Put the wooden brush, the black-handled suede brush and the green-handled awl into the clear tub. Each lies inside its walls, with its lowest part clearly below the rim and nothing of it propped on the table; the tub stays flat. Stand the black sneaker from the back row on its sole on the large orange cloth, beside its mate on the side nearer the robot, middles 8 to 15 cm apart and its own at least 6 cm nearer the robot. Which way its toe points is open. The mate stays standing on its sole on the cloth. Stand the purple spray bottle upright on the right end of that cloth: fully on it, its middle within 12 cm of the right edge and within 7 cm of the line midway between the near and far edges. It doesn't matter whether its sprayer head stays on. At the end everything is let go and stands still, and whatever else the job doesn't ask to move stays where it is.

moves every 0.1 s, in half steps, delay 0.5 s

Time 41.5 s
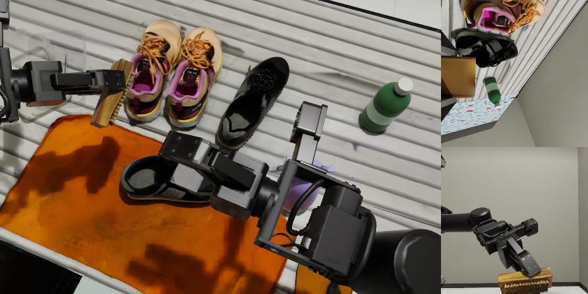C570 R479613291408497540497600502106e598628218 L456645332583548530556422472046e367610250

L413574563495484544490e544528552
L425562553492486540490e544520552
L437546542493488536490e541514551
L448532534493490532490e538508543
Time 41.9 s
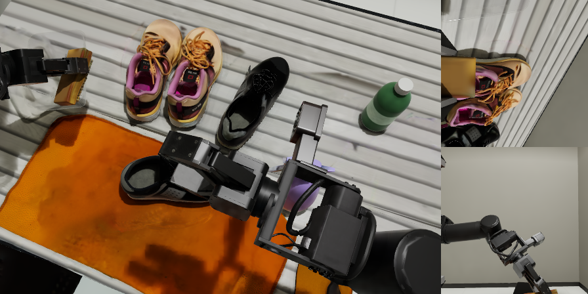C570 R479613291408497540497600502106e598628218 L430669353552573544585451481046e374621256

L460522525493494526490e531504538
L474512520496496519490e522500528
L484506512499498513490e514500517
L495502505e506500507
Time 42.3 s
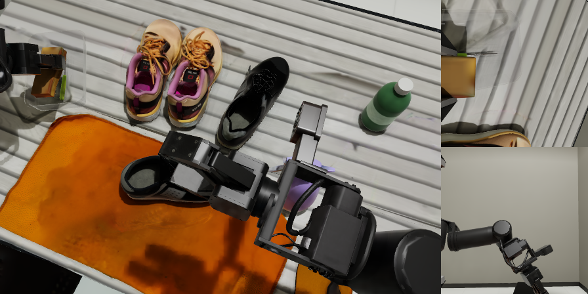C570 R479613291408497540497600502106e598628218 L410685365516588545599485494046e383626266

hold
hold
hold
hold
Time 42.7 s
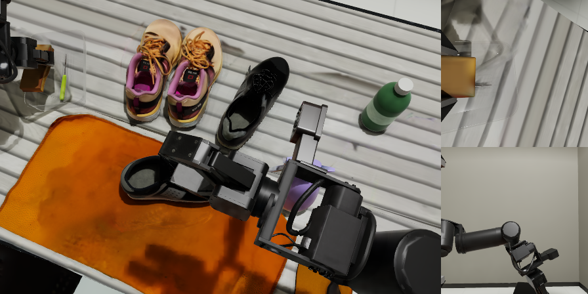C570 R479613291408497540497600502106e598628218 L404689369502590543600498498046e388627272

R500512498497498497500e502496502
R498546492492496483500e509488502
R503596485487496466500e517476503
R515636476483494450500e523464503
R540668467479494437500e529456502
R573686458474496428500e532448497
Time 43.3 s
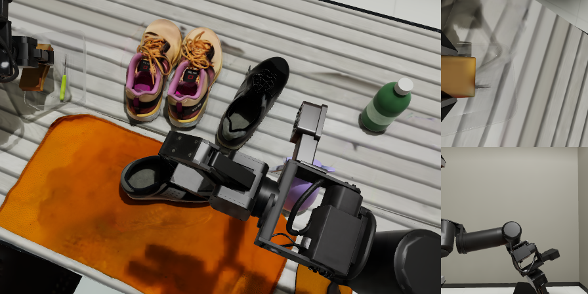C570 R479613291408497540498600502106e598627218 L404689369501591542600500498046e389627273

R610690450471498422500e533444493
R644682445470502418500e532442489
R669660438471504420500e531442483
R684632431470504425500e528444478
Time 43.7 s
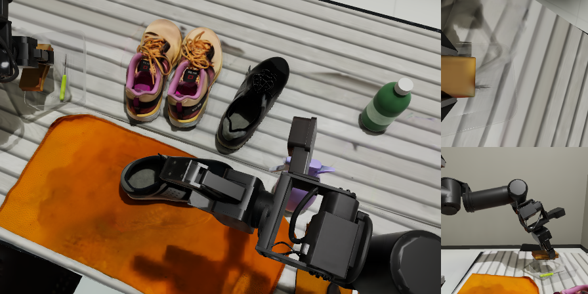C570 R481635287411528535527596492106e602622219 L404689369501591542600500498046e389627273

R686602430471506430500e523450475
R671574431473508440500e519458475
R644548437478508452500e515466476
R610528450484506463500e510474481
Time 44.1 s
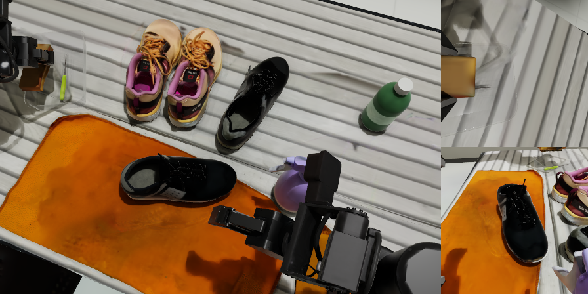C570 R511678274448583521578556473106e609610216 L404689369501591542600500498046e389627273

R565512470489504478500e506486489
R524504487496502493500e503494495
R505502495
hold
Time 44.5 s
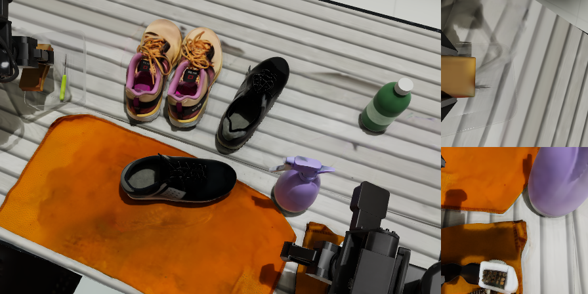C570 R543693261486599506592515463106e612602212 L404689369501591542600500498046e389627273

hold
hold
R499506496498500500460 L500512500
R497512497500500500460 L500524500
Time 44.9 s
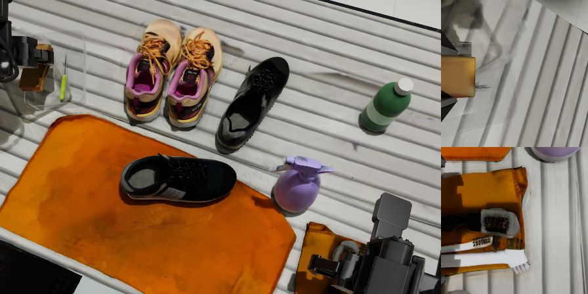C570 R555696256500600501592500461106e614599210 L404689369501591542600500498046e389627273

R498510498500500500460 L500520498
R497512495498500500460 L501520496
R497516497498500500470 L500522498
R497516495498500500482 L501524496
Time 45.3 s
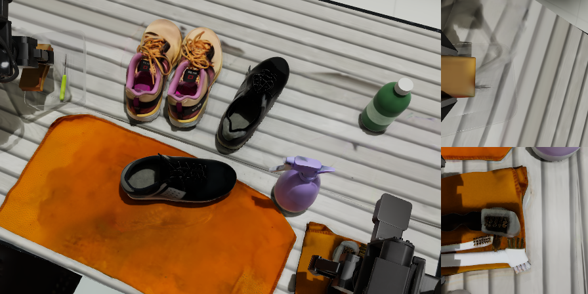C570 R555696256500600501592500461103e614599210 L403689370501591543600500498046e389627273

R497516497500500500494 L501522496
R499518496 L502520498
R499518496 L502520498
R499516496 L502516498
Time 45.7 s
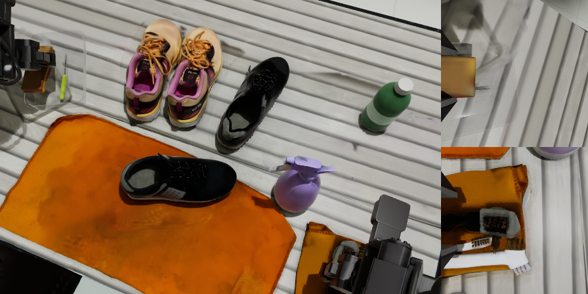C570 R554698256500600501592500461048e613600211 L403692370501590543600500498046e389628273

R498514498 L502514498
R498514498 L502512498
R500512498 L502512498
R499512496 L500512498
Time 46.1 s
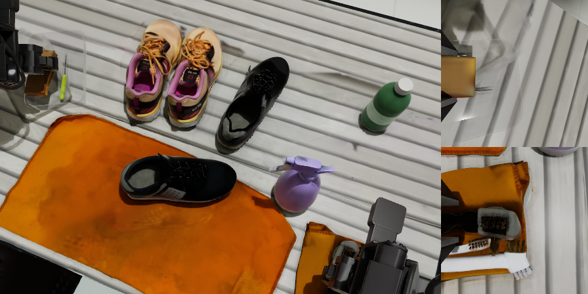C570 R554701256500600501592500461037e613601211 L403696370501590543600500498046e389629272

R499510496 L502512498
R497510497 L502510498
R498510498 L502512498
R500510498 L502514498
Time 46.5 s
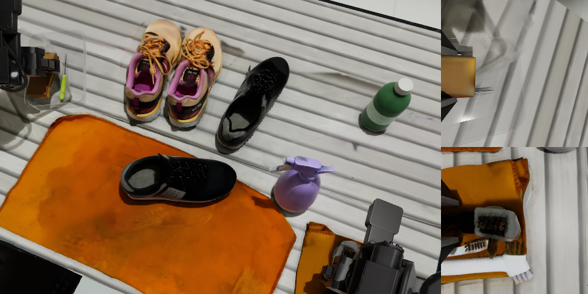C570 R554703256500600501592500460037e613602212 L403698370501590543600500498046e390629272

R500510498 L501514496
R500508498 L502510498
R498506498 L500510498
R500506498 L502512498
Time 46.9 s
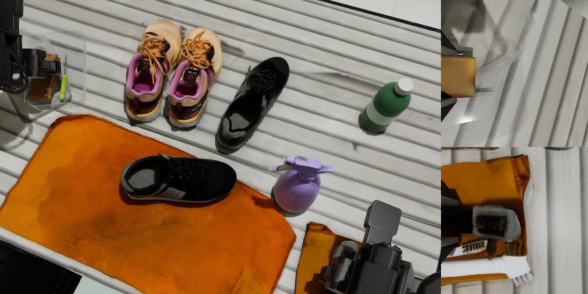C570 R554705256500600501592500460037e612603213 L403699370501590543600500498046e390629272

R499506496 L502512500
R499506496 L502512498
R498506498 L502508500
R498504498 L502504500
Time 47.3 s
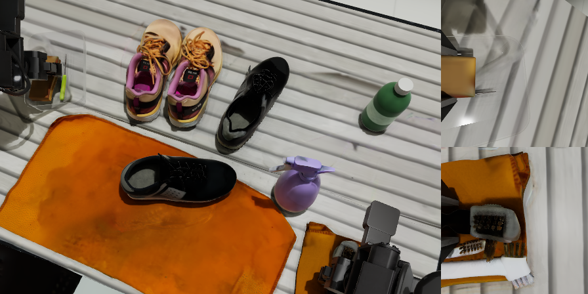C570 R554706256500600501592500460037e612603213 L403701370501591542600500498046e390630272

hold
hold
hold
hold
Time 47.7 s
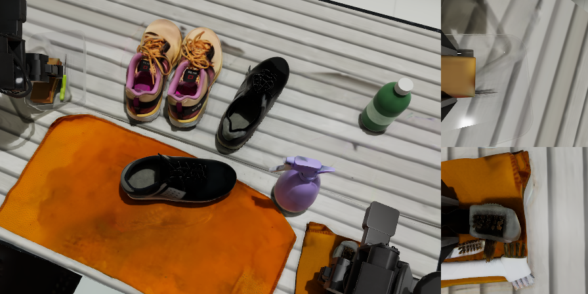C570 R554707256500600501592500460037e612604213 L403703370501591542600500498046e391630272

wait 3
R500500500500500500463 L500500500500500500514
R500500500500500500463 L500500500500500500510
R500500500500500500475 L500500500500500500508
R500500500500500500475
R500500500500500500475
hold
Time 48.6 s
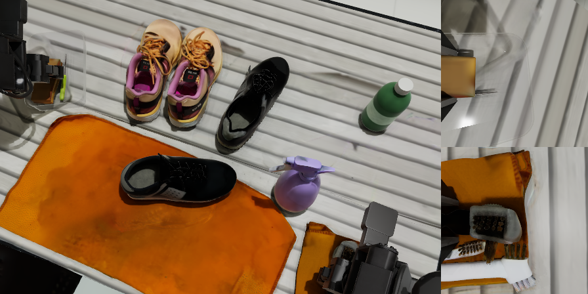C570 R554707256500600501592500461025e612604213 L403703370501591542600500498046e391630272

R500496500 L500488500
R500492500 L500476500
R500488500 L498472500
R502486502 L498474498
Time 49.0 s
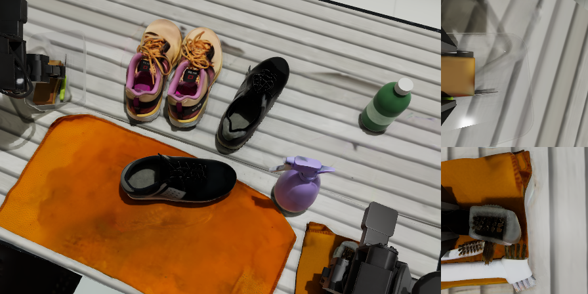C570 R554707256500600501592500461025e612604213 L403703370501591542600500498054e391630272

R500488502 L498476498
R501488504 L498478500
R500490502 L498480500
R501492504 L498484502
R500482502 L498482502500500500540
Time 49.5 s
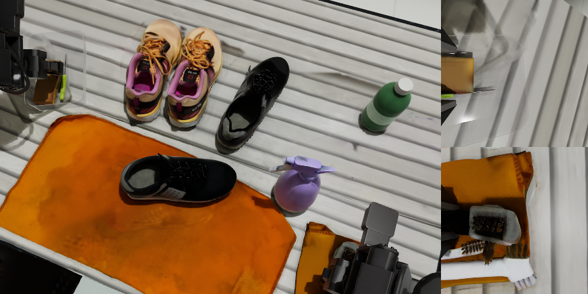C570 R554706255500600500592500461025e612604213 L404699370501591542600500498054e390629272

R500472502 L498480500500500500540
R501468504 L498478502500498500540
R501466504 L498480502500498500522
R501466504 L501480504500500498511e489484504
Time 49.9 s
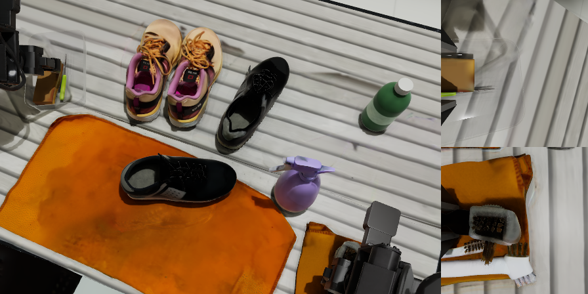C570 R554705255500600500592500461025e612603212 L403695369501591542600500498054e389629272

R499476504 L500484502e488484502
R499490504 L494494501
R500496502
hold
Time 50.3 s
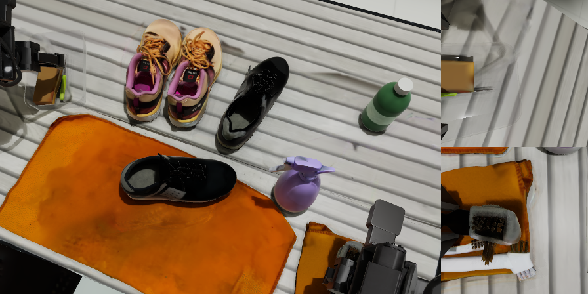C570 R554700255500600500592500461025e613601211 L403692369501591542600500498100e389628273

hold
hold
hold
hold
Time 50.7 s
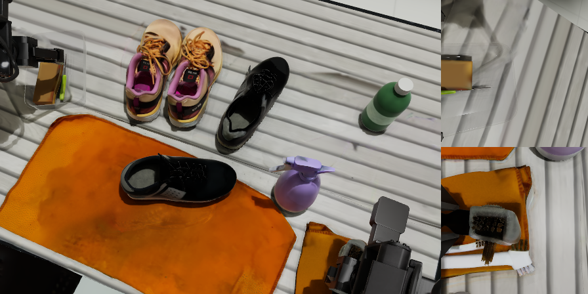C570 R554696255500600500592500461025e614599209 L403689370501591542600499498107e388626273

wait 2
R484486499502500508490e503498493
R442452496508502527490e507496466
R400406492518504547490e513490434
R382368484524502556490e512482412
R391352476526500554490e509476408
R415370473523498542490e503474420
R448416478516498525490e499482449
R479466488504498509490e500492480
R497494495
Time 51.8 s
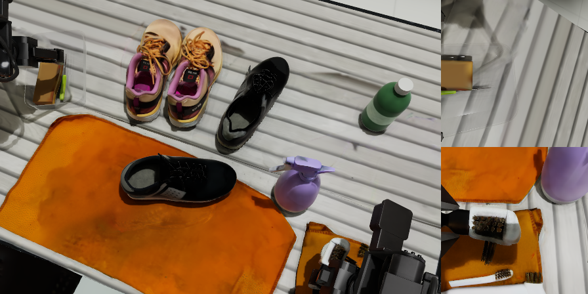C570 R536679254470595512586532461025e615597199 L403690370501591542600499498107e388626273

hold
hold
hold
hold
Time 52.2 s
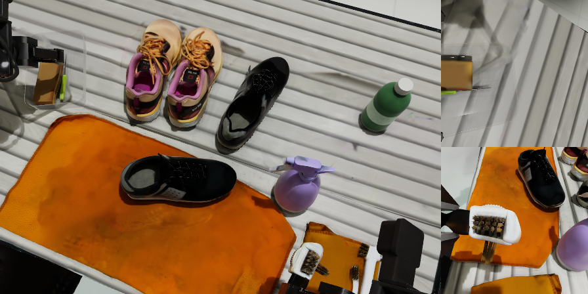C570 R524660250452585521578553466025e616593187 L403690370501591542600499498107e388626273

R494500511503500503490e500504508
R478494539509496512490e500514529
R456482575515494521490e498528558
R434466604519494533490e492544579
R412442625524492546490e481556594
R400416638526494556490e470568598
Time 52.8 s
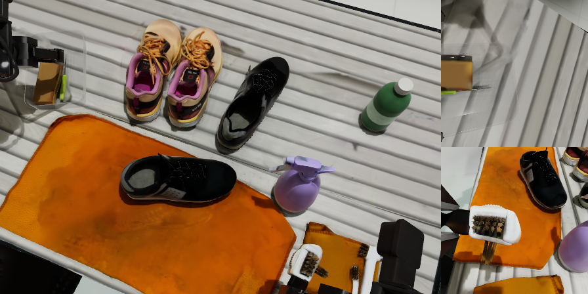C570 R523660250451584521578553467025e616594188 L403690370501591542600499498107e388626273

R401392640525498562490e457574595
R410372634524500566490e447576587
R429366619522502565490e440572574
R454378600517506560490e443562557
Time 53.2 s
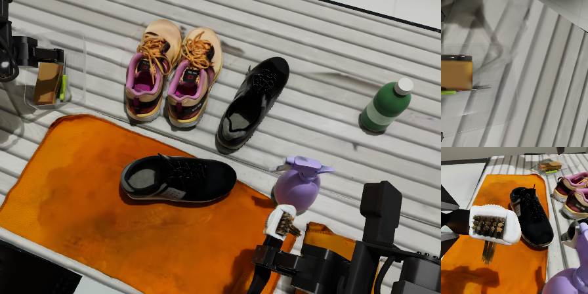C570 R512654267434570528566572478025e615600200 L403690370501591542600499498107e388626273

R475404575510506549490e451548539
R489442543504504530490e468530523
R495478517502502510490e488512509
R498496502
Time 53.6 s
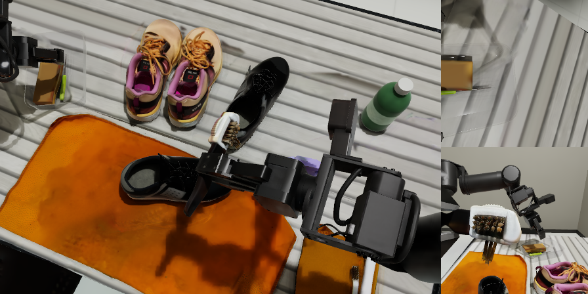C570 R492630295411526536526596495025e606614218 L403690370501591542600499498107e388626273

hold
hold
hold
L508498498502502498500e497502497
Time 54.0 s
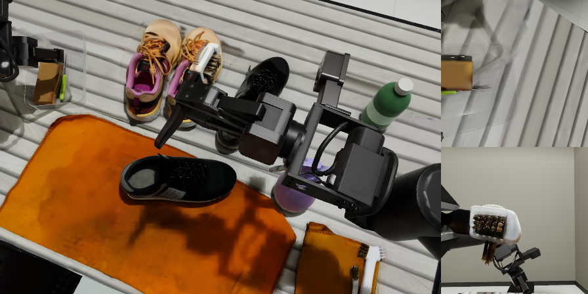C570 R487613308408497540497600501025e598623226 L403690370501591542600499498107e388626273

L528496496502504491500e496504491
L558488492504506481500e493508485
L585480484506510472500e489510476
L607470473509512463500e485512468
L622458460507514458500e484512463
L632444446504516452500e483512461
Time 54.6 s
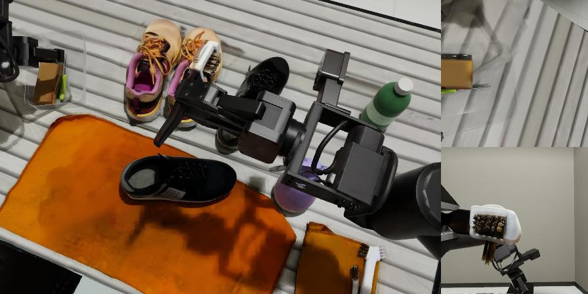C570 R487613308408497540497600502025e598623226 L405689369503591542600498497107e387626273

L635428433503516448500e481510457
L636414418501516445500e478508454
L631402403496518444500e478504452
L618392393494516444500e477500450
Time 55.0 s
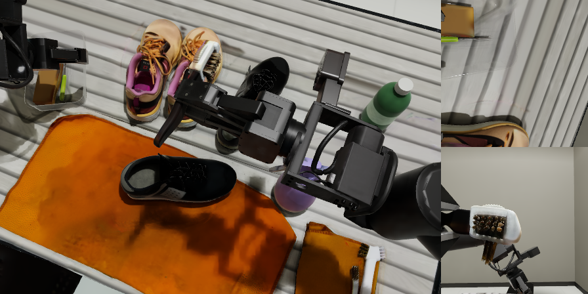C570 R487613308408497540497600502025e598623226 L424684366527585545596475489107e385628268

L605384386490516445500e477498448
L589382379484516446500e477494450
L573382382483514450500e478492452
L560390387482514455500e480490455
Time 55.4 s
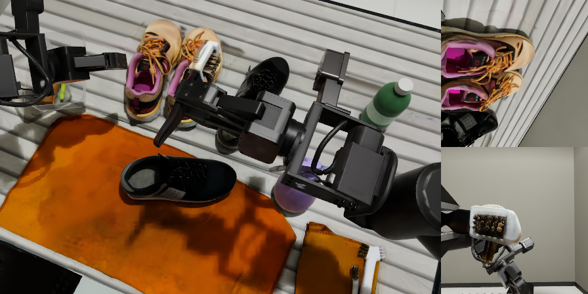C570 R487613308408497540497600502025e598623226 L453667351563566540577439479107e382630259

L547398396479512459500e481488459
L535410407478512464500e484486463
L526424419480510472500e485486468
L517440437483508479500e488488474
